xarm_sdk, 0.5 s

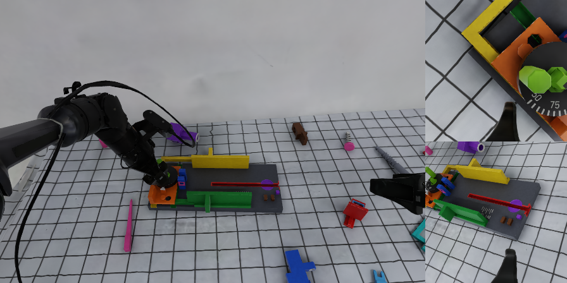R 268 -241 209, 60 55 -58, 38 -83 -40, 66. L 394 188 92, 16 -22 -96, -73 -68 3, 67. Camera 24 39 577, 69 2 -72, -1 -100 -4
right.set_servo_cartesian([268.0, -241.0, 209.1, -145.3, -45.6, -1.6])
right.set_gripper_position(562)
left.set_servo_cartesian([393.9, 187.9, 91.6, 178.1, -15.3, -46.7])
left.set_gripper_position(565)

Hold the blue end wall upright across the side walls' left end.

right.set_servo_cartesian([254.5, -227.6, 183.9, -137.4, -31.1, -13.9])
right.set_gripper_position(607)
left.set_servo_cartesian([334.9, 242.3, 149.9, 172.1, -27.2, -41.9])
left.set_gripper_position(556)
